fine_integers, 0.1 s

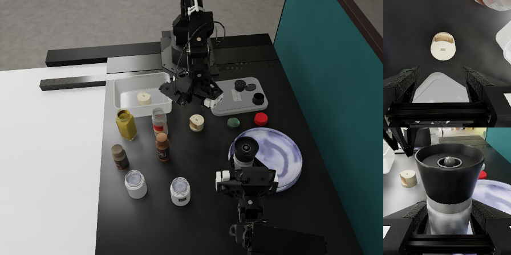R 89 -69 101, 12 98 -15, 99 -12 1, 48. L -7 129 107, -1 -3 -100, -67 74 -2, 58. Camera -98 -466 815, 7 59 -81, 99 -12 0
8893,-6881,10101,-14175,-12579,-12202,4770,-742,12873,10701,11219,-29190,340,5807

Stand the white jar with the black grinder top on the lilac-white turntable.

13526,-4420,11326,-14773,-11678,-13161,3758,-717,13241,9702,17887,-25777,-38,5900
